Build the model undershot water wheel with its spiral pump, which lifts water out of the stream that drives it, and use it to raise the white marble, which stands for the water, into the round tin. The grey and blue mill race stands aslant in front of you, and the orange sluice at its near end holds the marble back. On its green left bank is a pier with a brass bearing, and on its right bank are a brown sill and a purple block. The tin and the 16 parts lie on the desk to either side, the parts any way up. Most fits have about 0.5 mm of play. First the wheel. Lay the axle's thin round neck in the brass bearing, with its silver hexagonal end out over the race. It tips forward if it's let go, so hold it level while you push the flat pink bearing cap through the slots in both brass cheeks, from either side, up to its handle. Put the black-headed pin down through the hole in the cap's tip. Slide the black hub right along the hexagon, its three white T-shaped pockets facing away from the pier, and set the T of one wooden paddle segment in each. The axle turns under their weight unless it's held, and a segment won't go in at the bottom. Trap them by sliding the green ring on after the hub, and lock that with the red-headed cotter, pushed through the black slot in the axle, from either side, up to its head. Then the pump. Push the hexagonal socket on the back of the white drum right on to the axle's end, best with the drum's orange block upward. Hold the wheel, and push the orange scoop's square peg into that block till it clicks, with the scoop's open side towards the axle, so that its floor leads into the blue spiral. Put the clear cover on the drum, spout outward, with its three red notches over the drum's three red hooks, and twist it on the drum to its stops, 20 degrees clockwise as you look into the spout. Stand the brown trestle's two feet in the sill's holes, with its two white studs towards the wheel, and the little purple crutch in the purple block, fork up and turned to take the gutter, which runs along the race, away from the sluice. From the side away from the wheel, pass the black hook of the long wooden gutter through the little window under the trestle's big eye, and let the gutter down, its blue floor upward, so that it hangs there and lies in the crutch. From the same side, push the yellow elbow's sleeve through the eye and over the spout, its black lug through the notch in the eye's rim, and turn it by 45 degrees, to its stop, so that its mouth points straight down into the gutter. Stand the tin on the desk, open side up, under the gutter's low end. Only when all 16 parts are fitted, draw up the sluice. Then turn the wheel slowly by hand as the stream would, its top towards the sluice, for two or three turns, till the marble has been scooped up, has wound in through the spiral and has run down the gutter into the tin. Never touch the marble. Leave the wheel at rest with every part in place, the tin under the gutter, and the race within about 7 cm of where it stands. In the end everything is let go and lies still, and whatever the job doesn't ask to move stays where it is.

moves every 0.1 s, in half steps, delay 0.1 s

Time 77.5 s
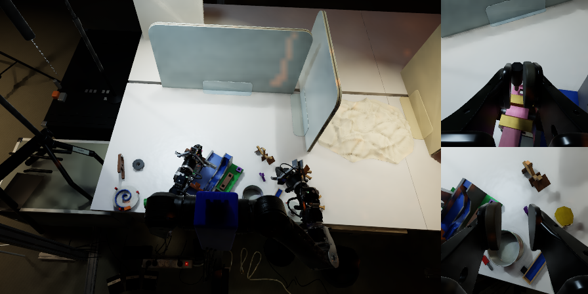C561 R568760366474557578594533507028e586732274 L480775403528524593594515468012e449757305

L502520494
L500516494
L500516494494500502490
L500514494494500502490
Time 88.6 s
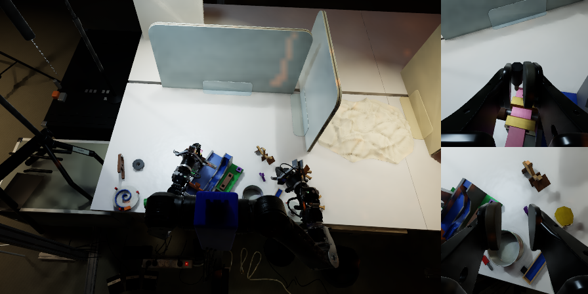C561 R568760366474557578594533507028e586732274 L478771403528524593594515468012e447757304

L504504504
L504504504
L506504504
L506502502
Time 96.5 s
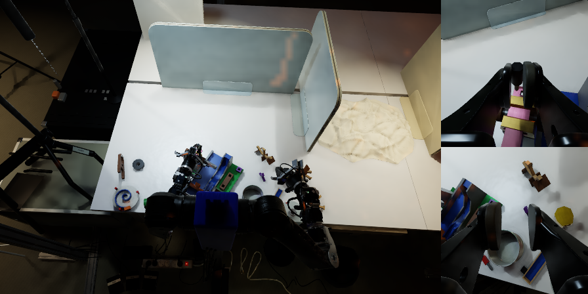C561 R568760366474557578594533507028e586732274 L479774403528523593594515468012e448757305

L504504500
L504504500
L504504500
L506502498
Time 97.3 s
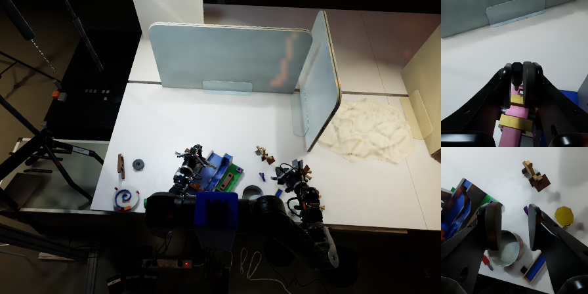C561 R568760366474557578594533507028e586732274 L479775403528523593594515468012e449757305

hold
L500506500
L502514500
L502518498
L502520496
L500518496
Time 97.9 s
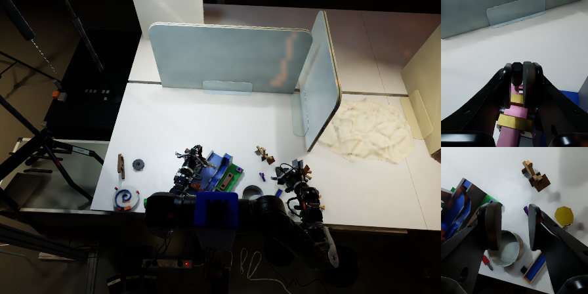C561 R568760366474557578594533507028e586732274 L480776403528521594594515469012e449757305

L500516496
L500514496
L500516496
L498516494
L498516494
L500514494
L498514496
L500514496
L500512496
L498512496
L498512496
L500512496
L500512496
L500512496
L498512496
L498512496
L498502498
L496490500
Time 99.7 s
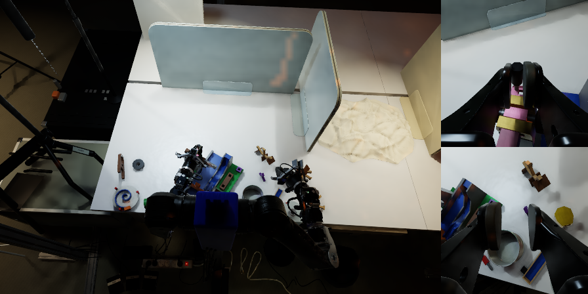C561 R568760366474557578594533507028e586732274 L480776403528520594594515469012e449758305

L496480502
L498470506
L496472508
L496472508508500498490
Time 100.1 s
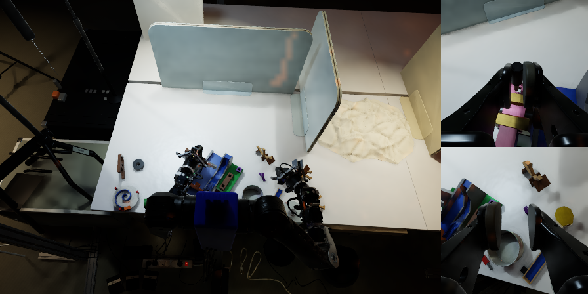C561 R568760366474557578594533507028e586732274 L480776403528527592593515467012e449757305

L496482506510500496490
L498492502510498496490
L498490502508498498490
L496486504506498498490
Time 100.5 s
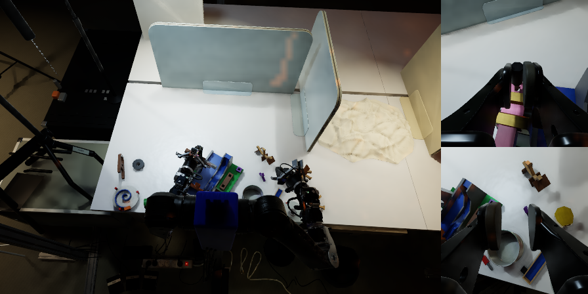C561 R568760366474557578594533507028e586732274 L480777402529526592593514467012e449757305

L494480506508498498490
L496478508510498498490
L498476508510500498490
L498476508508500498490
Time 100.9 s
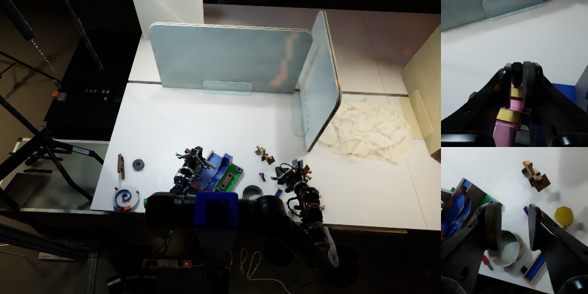C561 R568760366474557578594533507028e586732274 L480778402529526592593514467012e449757304

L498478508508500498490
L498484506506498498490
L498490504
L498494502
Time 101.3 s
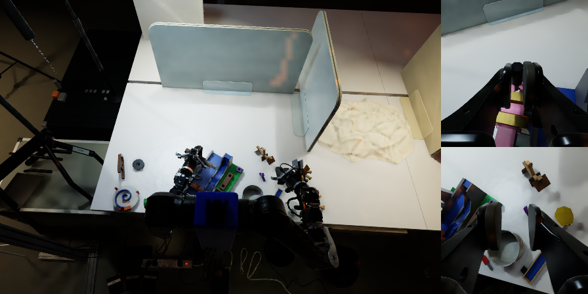C561 R568760366474557578594533507028e586732274 L480776402529524593593514467012e449757304

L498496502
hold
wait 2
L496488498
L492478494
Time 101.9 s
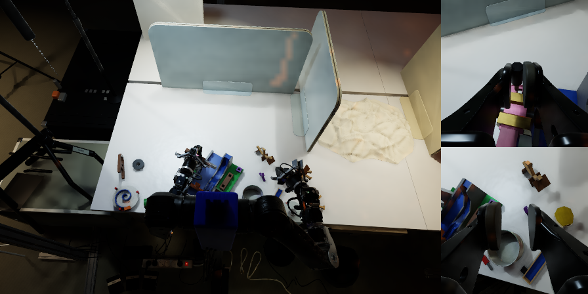C561 R568760366474557578594533507028e586732274 L480774403528523593594514468012e448757304

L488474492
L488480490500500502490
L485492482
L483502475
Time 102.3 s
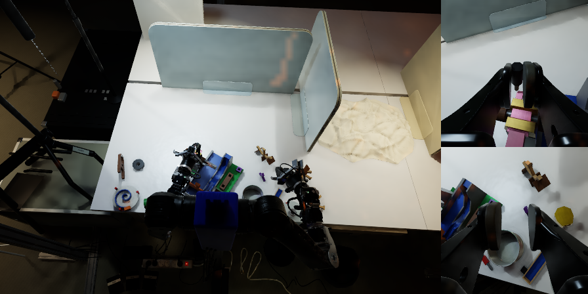C561 R568760366474557578594533507028e586732274 L478769402528521594594515469012e447757303

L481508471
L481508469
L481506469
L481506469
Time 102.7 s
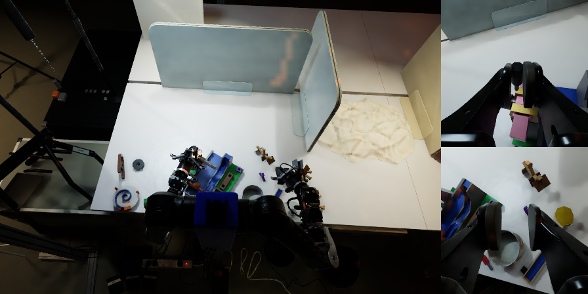C561 R568760366474557578594533507028e586732274 L474769397527522594594515469012e444756298

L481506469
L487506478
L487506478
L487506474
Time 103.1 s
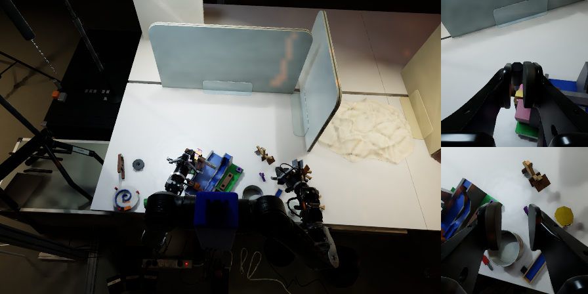C561 R568760366474557578594533507028e586732274 L472769393527522594594515469012e442755294

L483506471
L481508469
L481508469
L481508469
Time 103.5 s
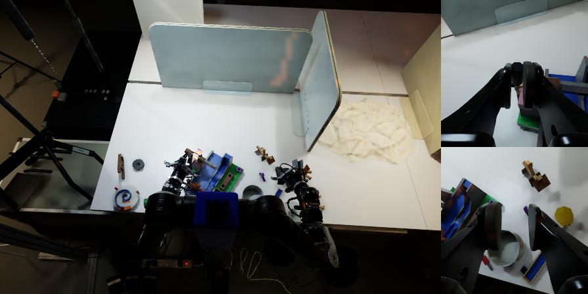C561 R568760366474557578594533507028e586732274 L469769388527521594594515469012e440754289

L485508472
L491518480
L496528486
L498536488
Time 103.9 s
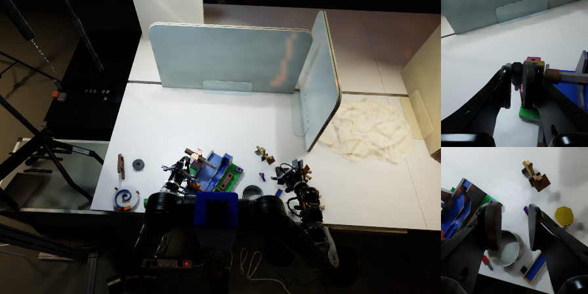C561 R568760366474557578594533507028e586732274 L467770385527521594594515469012e438752286

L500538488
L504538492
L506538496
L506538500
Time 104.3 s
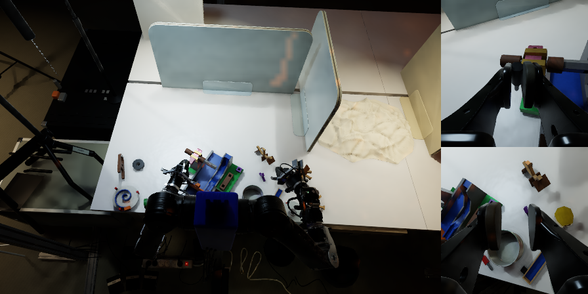C561 R568760366474557578594533507028e586732274 L466776384527521594594516469012e438752286

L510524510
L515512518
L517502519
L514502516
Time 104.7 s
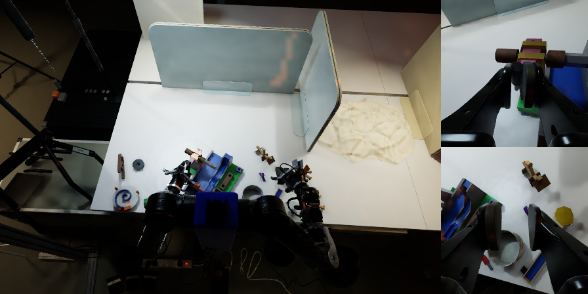C561 R568760366474557578594533507028e586732274 L467780386527522594594516469012e440754288

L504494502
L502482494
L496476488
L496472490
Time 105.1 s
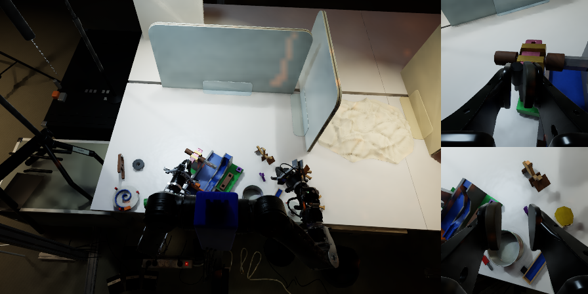C561 R568760366474557578594533507028e586732274 L468778386527522594594515469012e440754288

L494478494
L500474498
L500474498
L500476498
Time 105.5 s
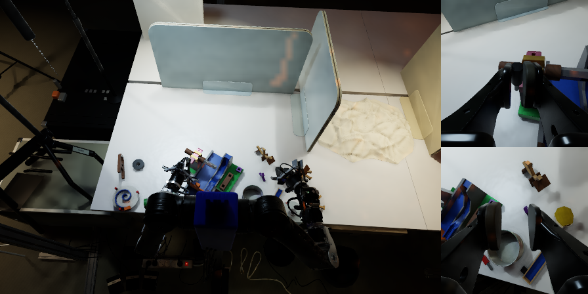C561 R568760366474557578594533507028e586732274 L467772386528521594594515469012e439753287

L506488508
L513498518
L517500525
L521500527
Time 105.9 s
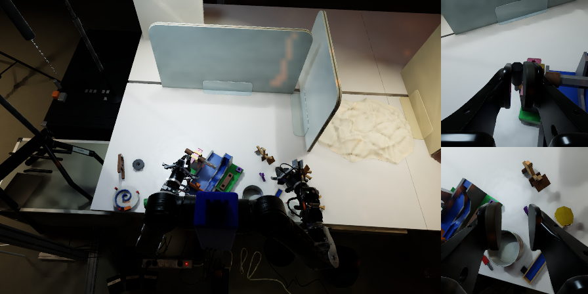C561 R568760366474557578594533507028e586732274 L469770388528522594594516469012e439754289

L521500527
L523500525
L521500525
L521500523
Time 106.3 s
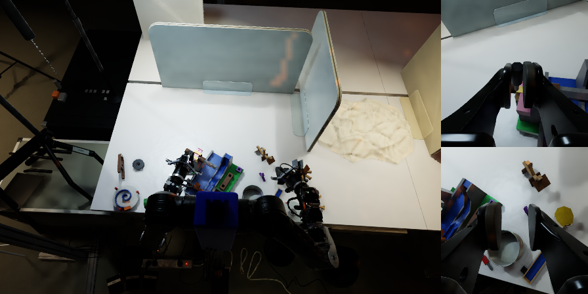C561 R568760366474557578594533507028e586732274 L472769393528522594594515469012e442755294

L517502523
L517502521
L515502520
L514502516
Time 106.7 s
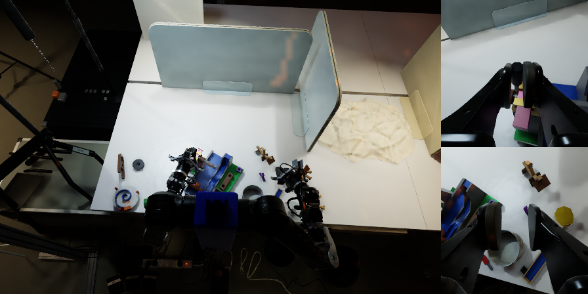C561 R568760366474557578594533507028e586732274 L474769397528522594594515469012e444756298

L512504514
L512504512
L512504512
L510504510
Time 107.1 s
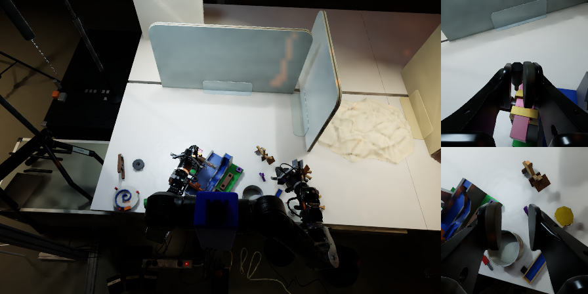C561 R568760366474557578594533507028e586732274 L476769399528521594594515469012e445757300

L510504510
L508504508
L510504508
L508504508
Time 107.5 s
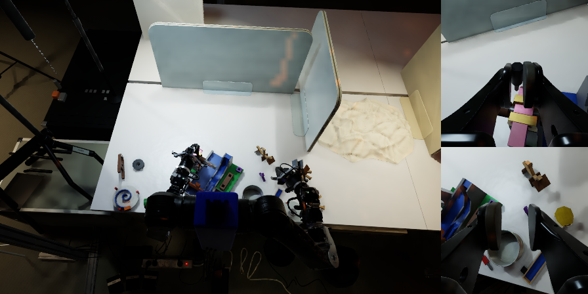C561 R568760366474557578594533507028e586732274 L477769401528521594594515469012e446757302

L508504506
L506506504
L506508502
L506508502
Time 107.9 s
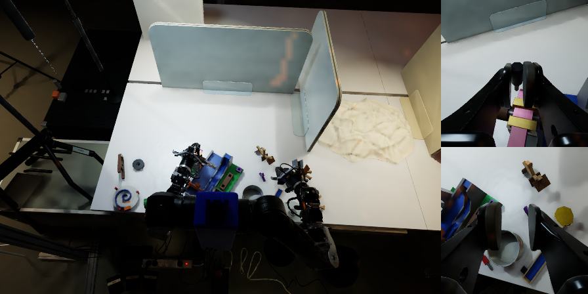C561 R568760366474557578594533507028e586732274 L478769402528522594594515469012e447757303

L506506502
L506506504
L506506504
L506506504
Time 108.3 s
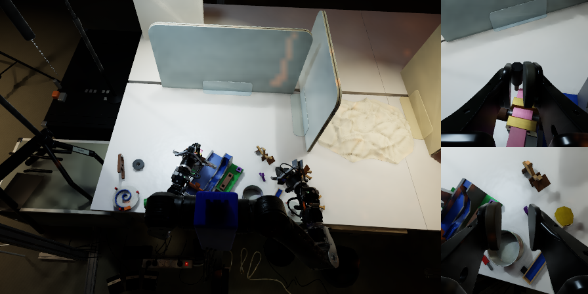C561 R568760366474557578594533507028e586732274 L478770403527522594594515469012e447757304

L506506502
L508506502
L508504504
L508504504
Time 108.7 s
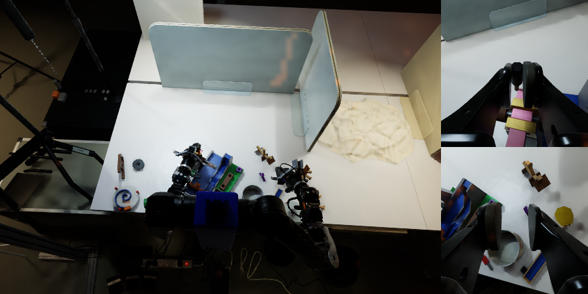C561 R568760366474557578594533507028e586732274 L478771403527522594594515469012e448757304

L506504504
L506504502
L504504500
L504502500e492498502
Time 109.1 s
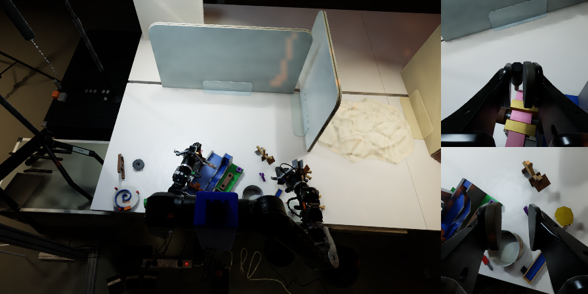C561 R568760366474557578594533507028e586732274 L479771404527522594594515469012e448757305

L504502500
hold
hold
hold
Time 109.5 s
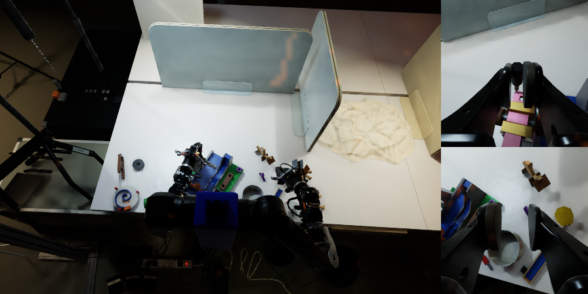C561 R568760366474557578594533507028e586732274 L480771404528522593594515468012e448757305

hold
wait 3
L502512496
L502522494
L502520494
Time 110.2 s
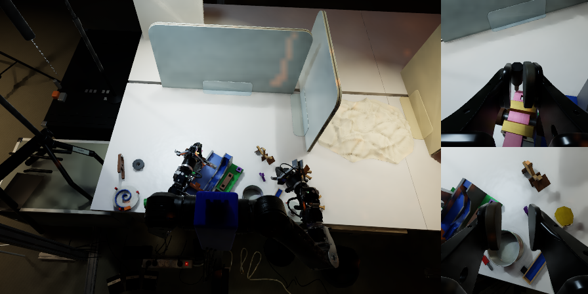C561 R568760366474557578594533507028e586732274 L479773404528522594594515469012e447757305

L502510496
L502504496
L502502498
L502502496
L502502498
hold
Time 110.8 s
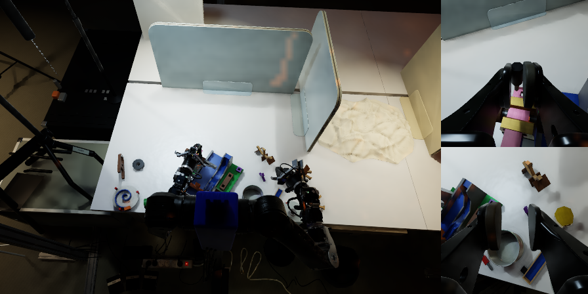C561 R568760366474557578594533507028e586732274 L479774403528522593594515469012e448757305

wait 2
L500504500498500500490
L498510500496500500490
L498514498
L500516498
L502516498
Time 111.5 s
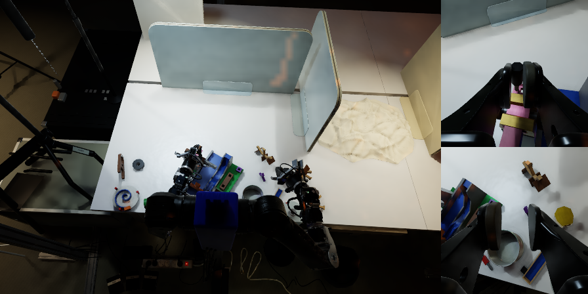C561 R568760366474557578594533507028e586732274 L479776403527523593594515469012e448757305

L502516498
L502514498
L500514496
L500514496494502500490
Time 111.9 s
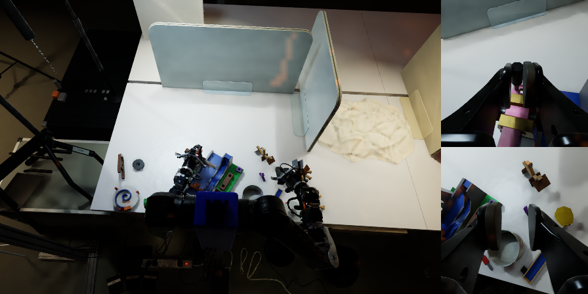C561 R568760366474557578594533507028e586732274 L479776403527521594594515469012e448757305

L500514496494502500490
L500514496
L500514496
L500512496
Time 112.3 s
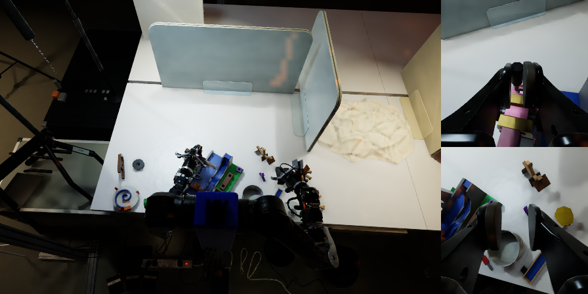C561 R568760366474557578594533507028e586732274 L479776403528521594594515469012e448757305

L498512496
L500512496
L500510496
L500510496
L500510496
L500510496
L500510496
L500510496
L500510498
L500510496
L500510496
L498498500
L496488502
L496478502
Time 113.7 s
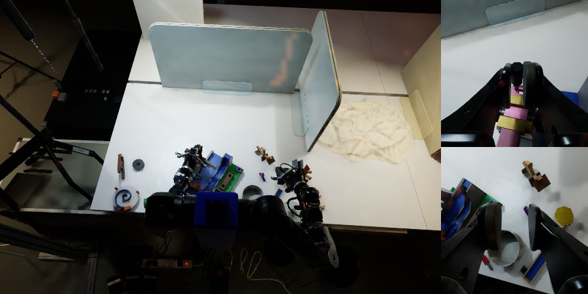C561 R568760366474557578594533507028e586732274 L480776403529524593594514468012e448757306

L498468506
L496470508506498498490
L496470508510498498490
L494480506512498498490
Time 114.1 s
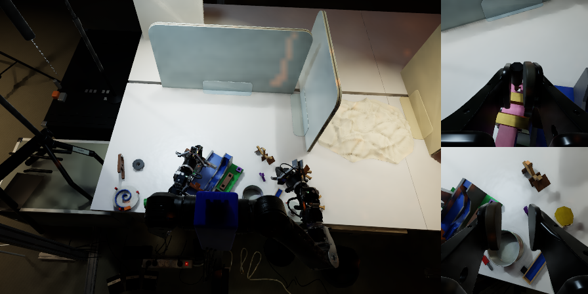C561 R568760366474557578594533507028e586732274 L480776403529528591593513466012e448757306

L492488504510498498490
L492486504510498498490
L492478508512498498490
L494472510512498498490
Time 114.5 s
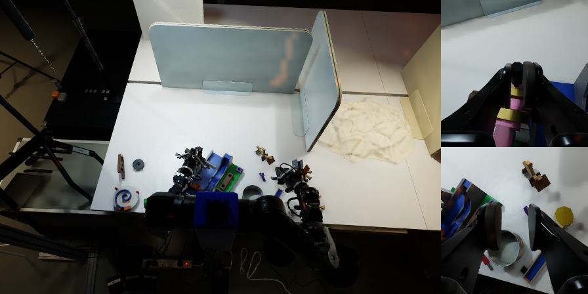C561 R568760366474557578594533507028e586732274 L480778402529529591593513466012e447757305

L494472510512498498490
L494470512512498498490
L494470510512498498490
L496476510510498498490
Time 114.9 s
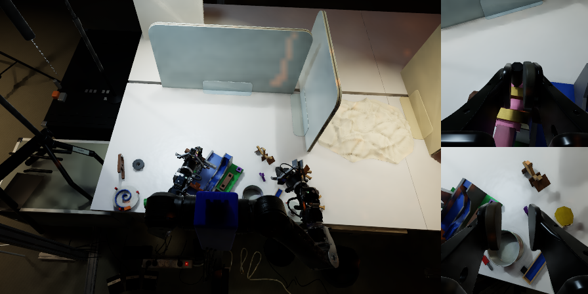C561 R568760366474557578594533507028e586732274 L480778402530528591593513466012e447757305

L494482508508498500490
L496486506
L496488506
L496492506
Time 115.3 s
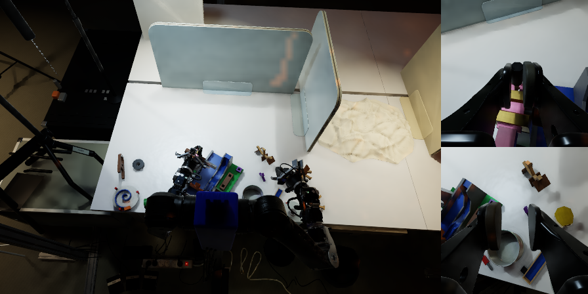C561 R568760366474557578594533507028e586732274 L479775403529524593594513468012e447757305

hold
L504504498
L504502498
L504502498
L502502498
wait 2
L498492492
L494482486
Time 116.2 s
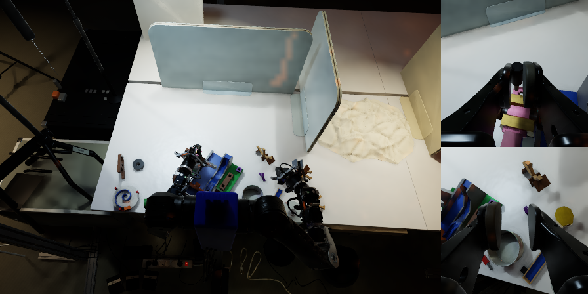C561 R568760366474557578594533507028e586732274 L479774403529524593594514468012e447757305

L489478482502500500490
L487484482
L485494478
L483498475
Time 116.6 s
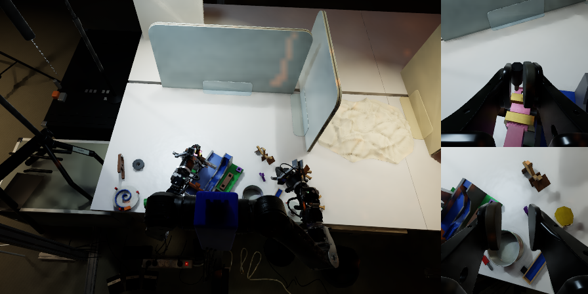C561 R568760366474557578594533507028e586732274 L478770400529522593593514467012e445757302

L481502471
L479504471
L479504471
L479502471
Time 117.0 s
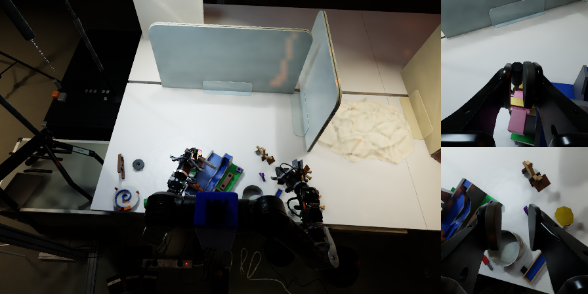C561 R568760366474557578594533507028e586732274 L475770396529523593594514468012e443756298

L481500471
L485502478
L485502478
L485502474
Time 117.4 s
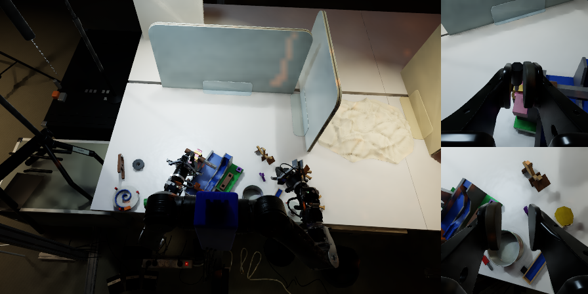C561 R568760366474557578594533507028e586732274 L472771391529523593594514468012e440754292

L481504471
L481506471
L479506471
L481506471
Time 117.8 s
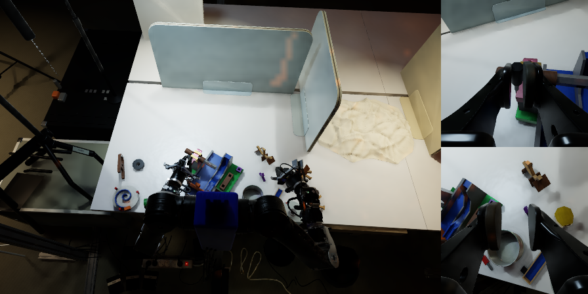C561 R568760366474557578594533507028e586732274 L468771386529523593594514468012e438753288

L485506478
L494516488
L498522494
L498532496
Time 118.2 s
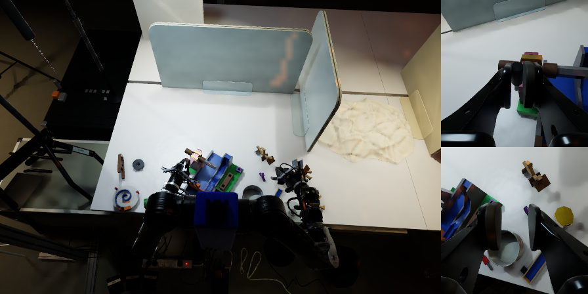C561 R568760366474557578594533507028e586732274 L466773383528522593594515468012e436752285

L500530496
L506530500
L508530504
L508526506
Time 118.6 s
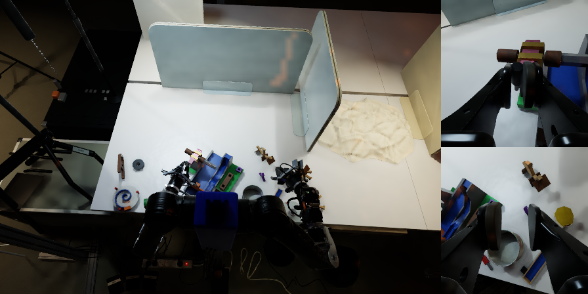C561 R568760366474557578594533507028e586732274 L466778383528523593594515468012e437752286

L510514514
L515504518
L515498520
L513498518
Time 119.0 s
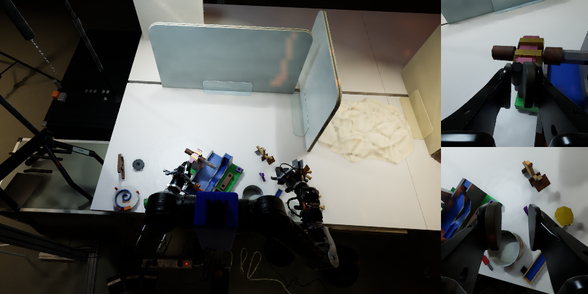C561 R568760366474557578594533507028e586732274 L468781385528523593594515468012e439753288

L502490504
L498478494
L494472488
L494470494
